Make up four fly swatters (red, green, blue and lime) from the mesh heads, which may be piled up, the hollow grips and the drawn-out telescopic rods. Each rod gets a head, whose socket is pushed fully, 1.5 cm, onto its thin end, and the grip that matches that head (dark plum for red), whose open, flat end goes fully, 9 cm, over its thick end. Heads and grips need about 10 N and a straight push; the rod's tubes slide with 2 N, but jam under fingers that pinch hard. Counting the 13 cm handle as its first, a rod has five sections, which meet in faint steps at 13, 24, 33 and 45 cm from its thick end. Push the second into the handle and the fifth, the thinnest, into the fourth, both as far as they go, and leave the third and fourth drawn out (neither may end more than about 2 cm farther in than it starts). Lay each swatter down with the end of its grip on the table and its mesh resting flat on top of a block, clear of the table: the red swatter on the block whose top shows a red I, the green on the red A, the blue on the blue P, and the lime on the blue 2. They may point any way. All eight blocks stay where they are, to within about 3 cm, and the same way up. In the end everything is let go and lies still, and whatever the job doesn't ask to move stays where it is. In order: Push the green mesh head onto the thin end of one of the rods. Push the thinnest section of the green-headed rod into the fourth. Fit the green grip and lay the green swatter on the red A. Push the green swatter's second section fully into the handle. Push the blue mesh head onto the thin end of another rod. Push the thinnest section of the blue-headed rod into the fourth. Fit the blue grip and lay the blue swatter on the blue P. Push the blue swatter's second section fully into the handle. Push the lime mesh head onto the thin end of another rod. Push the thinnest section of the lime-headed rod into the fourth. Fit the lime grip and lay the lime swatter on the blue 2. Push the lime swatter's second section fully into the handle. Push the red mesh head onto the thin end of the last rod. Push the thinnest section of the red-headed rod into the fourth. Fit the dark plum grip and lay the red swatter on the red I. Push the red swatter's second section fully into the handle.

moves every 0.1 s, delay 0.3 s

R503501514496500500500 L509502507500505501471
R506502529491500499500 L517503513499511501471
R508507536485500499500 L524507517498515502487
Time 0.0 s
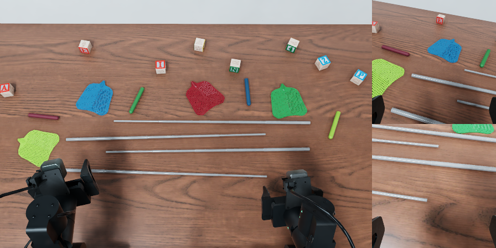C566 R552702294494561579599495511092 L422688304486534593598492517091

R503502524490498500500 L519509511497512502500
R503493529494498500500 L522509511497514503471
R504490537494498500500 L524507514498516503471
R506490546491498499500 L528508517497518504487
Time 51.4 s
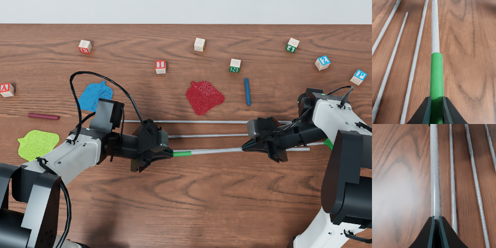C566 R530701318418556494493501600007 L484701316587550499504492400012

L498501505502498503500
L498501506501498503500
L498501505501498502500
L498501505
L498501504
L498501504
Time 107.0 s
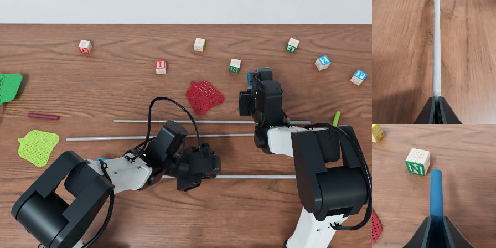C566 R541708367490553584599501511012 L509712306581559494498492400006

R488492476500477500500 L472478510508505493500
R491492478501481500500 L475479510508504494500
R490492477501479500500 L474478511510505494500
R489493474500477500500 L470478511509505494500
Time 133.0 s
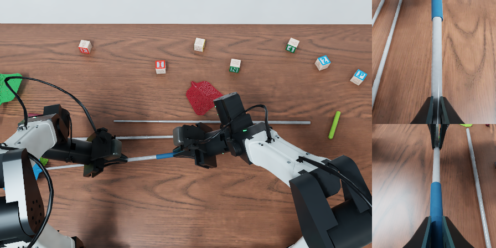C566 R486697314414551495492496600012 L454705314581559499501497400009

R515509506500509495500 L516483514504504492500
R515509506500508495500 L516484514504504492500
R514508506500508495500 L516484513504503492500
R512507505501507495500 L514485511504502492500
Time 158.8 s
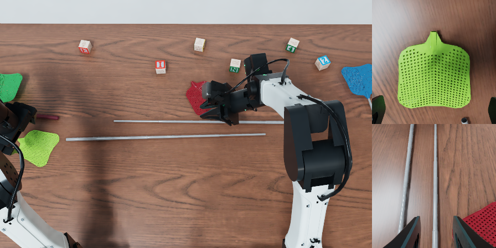C566 R504708348416554500500500600030 L381710330495600504535498594090

L487496502501497504500
L487495502501497504500
L489496501501497503500
L492498500501498502500
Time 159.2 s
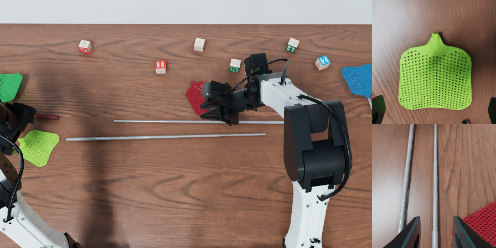C566 R504708348416554500500500600030 L380710331494600504534498594090

L496499500
hold
hold
hold
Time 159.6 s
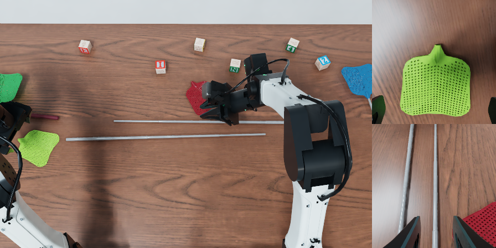C566 R504708348416554500500500600030 L377709331491599505532498595090

R494512500500501501495 L497511502500501501500
R490521500500501501495 L495519503500502501500
R488527495497501500500 L496522500498503500500
R490534487492501499495 L498524495496503499500
R492533488492501499495 L498523495497504499500
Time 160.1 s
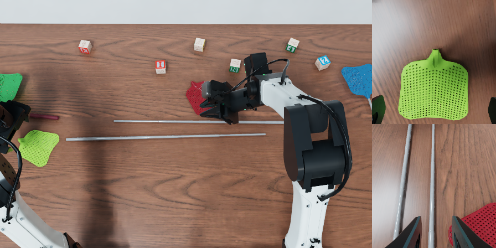C566 R503708351415553503500494600026 L376711333489599508532496595090

R495529490493502499500 L499522494497504499500
R496527490494502499500 L501520492496504499500
R497524490494502499500 L503519491496504498500
R498521490494501498500 L504515490496503498500
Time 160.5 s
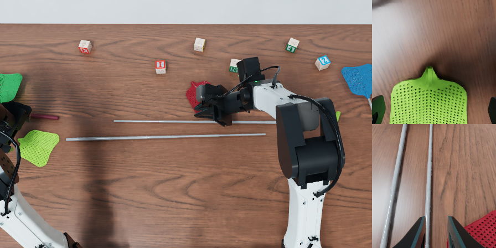C566 R499714350415553502500495600021 L373716335488599508533496594090

R499521490494501498500 L505512489496503498500
R500522491495501498500 L506510490497502498500
R500523491495501498500 L506509490497502498500
R500524490494501498500 L506509490497502498500
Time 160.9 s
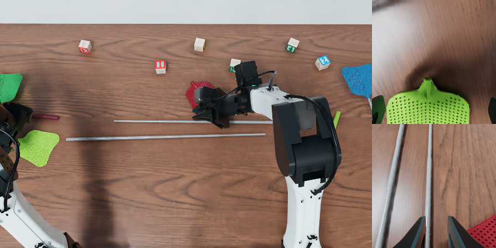C566 R498716350415552502500496600021 L373718335488599508534497594090

R500522490495501498500 L506509489496502498500
R501519490495501498500 L505507492497502498500
R501516490495501498500 L503503496
R501515491495501498500 L502502497
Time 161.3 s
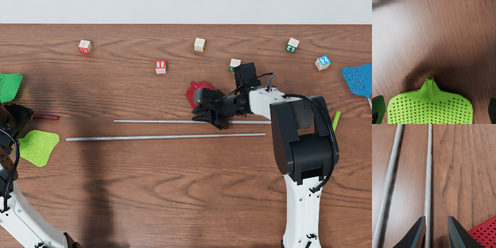C566 R498719350415552502501496600021 L373720334489599506535498594090

R501515491495501498500 L501502497
R501515491495501498500 L501502498
R501513492496501498500
R500508495
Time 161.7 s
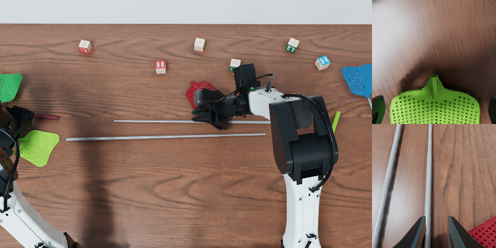C566 R498720350415552502501497600021 L374720333489599505536499593090

R500503499
hold
hold
hold
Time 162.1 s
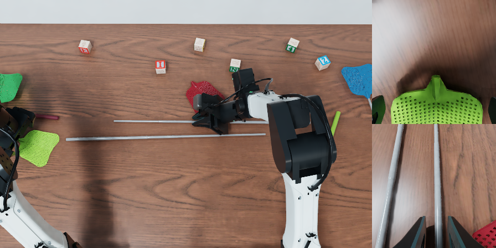C566 R498723348416554501502501600021 L374721333489599505536499593090

hold
L501502500
L501504500
L503506499
L503507500500501500500
L505506502
L506504502
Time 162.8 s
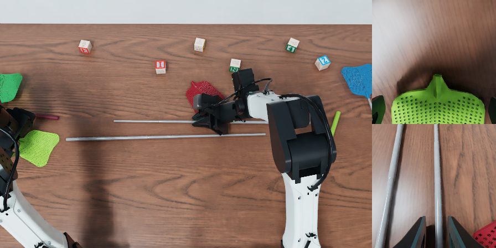C566 R498723348416554501502501600021 L374722332490599504536500593090

L505502503
L503500503
L502499504
L502499504
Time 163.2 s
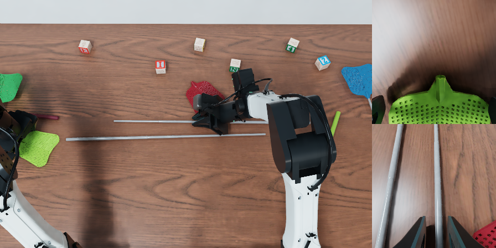C566 R498723348416554501502501600021 L375724331490599503536500593090

L502499504
L502499503
L502499503
L502499502
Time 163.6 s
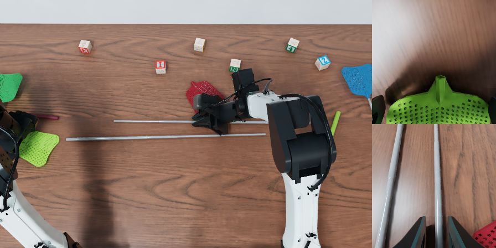C566 R498723348416554501502501600021 L374724331490599504536500593090

L501498502
L500498501
L500498501
L500498501
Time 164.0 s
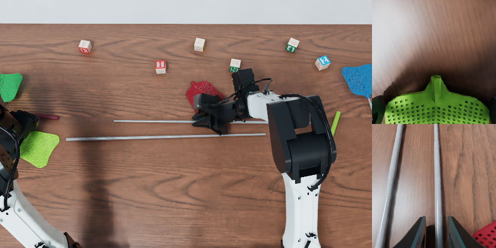C566 R498723348416554501502501600021 L375724331490599504537500593090

L500498501
L500498501
L499498501
L499498500
L499498501
L499498501
R500500500500500500495 L499498501500500500495
R500500500500500500495 L499498501500500500495
R500500500500500500492 L499498501500500500492
R500499500500500500493 L499498501500500500492
R500500500500500500494 L499498501501500500495
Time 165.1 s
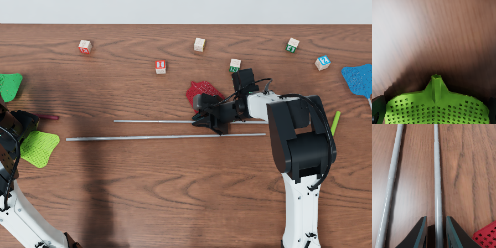C566 R498723348416554501502501600017 L375724332490599504536500593087

R500500500501500500495 L499498502501500500495
R500500500500500500495 L499498501500500500506
R500500500500500500495 L499498501
R500500499500500500495 L498498502
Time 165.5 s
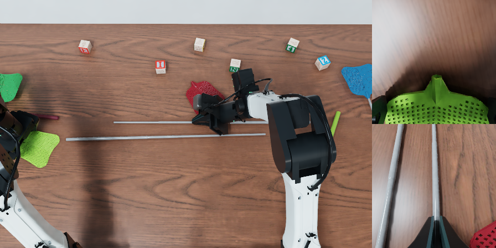C566 R498723348416554501502501600006 L375724332490599504536500593086

R500500499500500500495 L498498502
R500494499500500500506 L499491502
R500488499 L500484501
R500481497 L502479501501506501500
R500473496 L505476501502512501500
R499470487 L509475501503519502500
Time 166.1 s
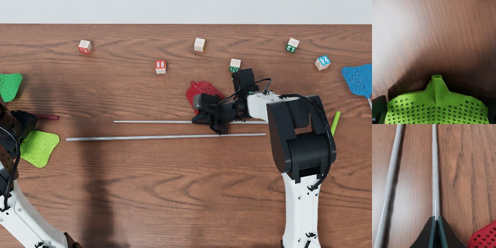C566 R498723348416554501502501600006 L376723331491600503536501593086

R498470479504500501500 L514478500502524501500
R497477466 L518485497501528500500
R496485460 L522495492499529499500
R498489470 L518502490497522498500
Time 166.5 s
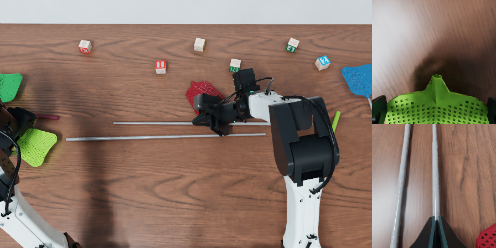C566 R499719344416554500501502600006 L376715332489599507547499588086

R498489470 L519505491497522498500
R498489467 L520505491498524498500
R498489472 L517505492499520498500
R498491470 L517504494500522499500
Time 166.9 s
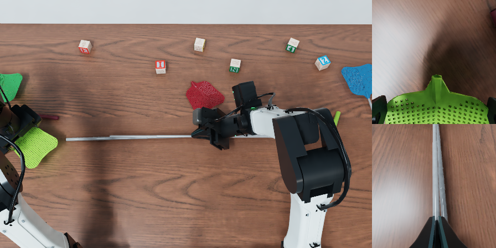C566 R498718333416554500501501600006 L380712331489599508566501575086

R498493467 L518504493500524499500
R498498457499500501500 L522504492499527498500
R497501456499500502500 L523504493499529498500
R499500471 L517505494500522498500
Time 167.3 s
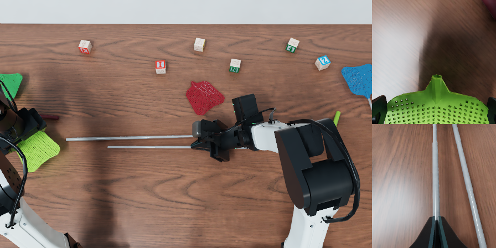C566 R497717322415553500501500600006 L383713329491599509579501561086

R499501470498500502500 L518505493500522499500
R498502468500500504500 L519505493499524499500
R498500472499499503500 L517504493499520498500
R499498481497500502500 L517505494499521498500
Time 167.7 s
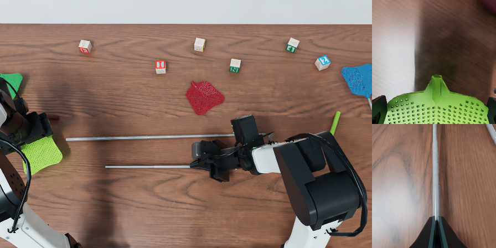C566 R496720311415552500500500600006 L387713328493599511591502542086

R499493494 L519506492499523498500
R499492496 L522506491500527498500
R499492495 L523505492500529498500
R499492496 L523505492500530498500
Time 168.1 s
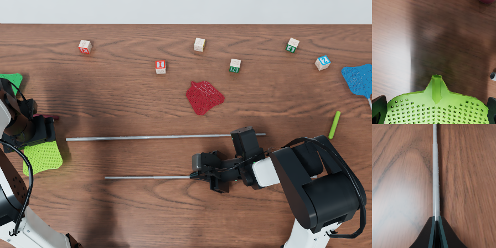C566 R496722305414551499499500600006 L390713327495599510597502523086

R498493497 L523505492500531498500
R498495498 L523506491499531498500
R499498498 L523505491500531498500
L523506492500531498500
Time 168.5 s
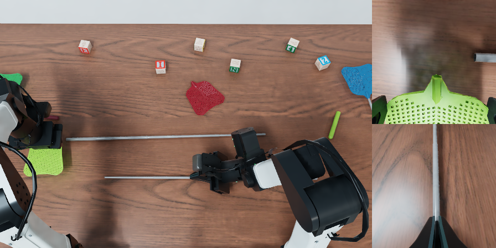C566 R496720305413550500500500600006 L396714326499599511600502493086

L523506491500530498500
L524506491499530498500
L524506491499530498500
L523506491500531498500
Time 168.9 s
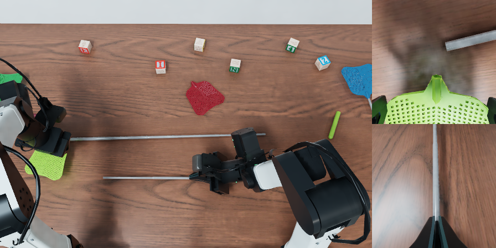C566 R496720304413550499499501600006 L400714325501599511595502469086

L523506489499530498500
L523506490500530498500
L523506490500530498500
L523506490499530497500
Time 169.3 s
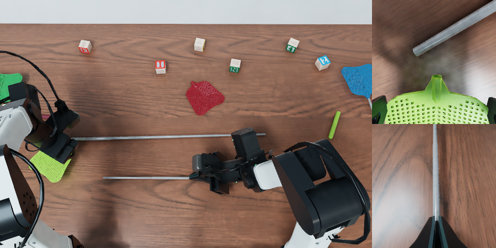C566 R496720304413550499499501600006 L405714324503600509583503444086

L523506490499531497500
L523506489499531497500
L524507487499530497500
L523506487499530498500
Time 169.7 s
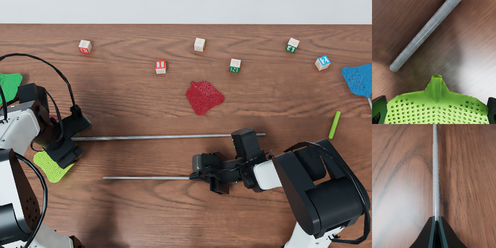C566 R496720304413549499499501600006 L411715324505600508564503423086

L523506487498530498500
L522506488498528497500
L520507487498525497500
L518507487498522497500
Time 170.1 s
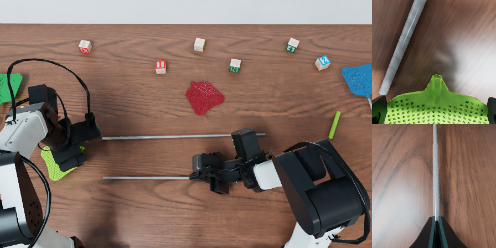C566 R496720304413549499499501600006 L416715323507600506539503408086

L514506488498516497500
L513505488498514497500
L514505488498515497500
L516506487498517497500
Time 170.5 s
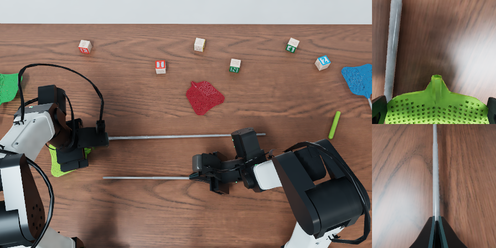C566 R496720304413549499499501600006 L420715323507600505519503402086

L515506487498515497500
L512506488498511497500
L509506489498507497500
L508506489497505497500
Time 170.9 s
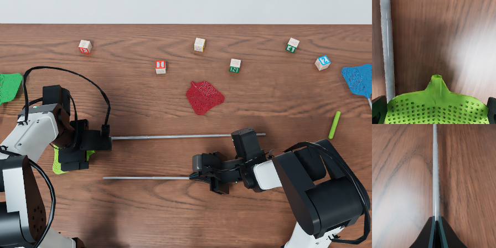C566 R496720304413549499499501600006 L422715322507600504506503400086

L507506489497503497500
L507505490498503497500
L506504492498502497500
L504502495
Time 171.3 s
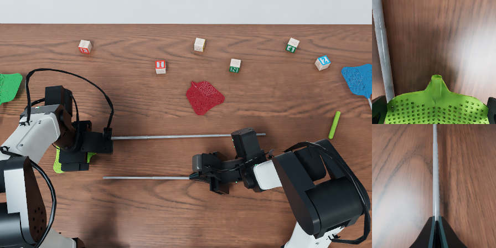C566 R496720304413549499499501600006 L423716322508600503502503400086

L502501498
L501501498
hold
hold
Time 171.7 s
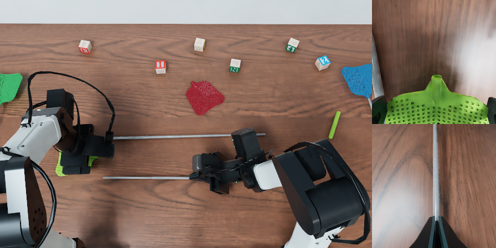C566 R496720304413549499499501600006 L424717320510599501500501400086

hold
L501501491500500501490
L502503482
L501502486
L500502488
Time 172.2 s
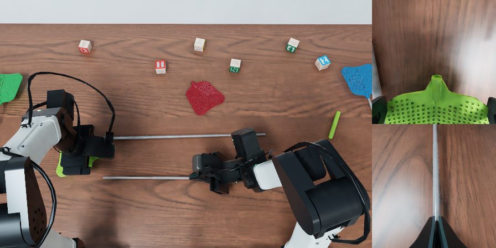C566 R496720304413549499499501600006 L425717319510599501500501400086

L500503489501500502490
L500503487
L499502493
L498502495501500503490
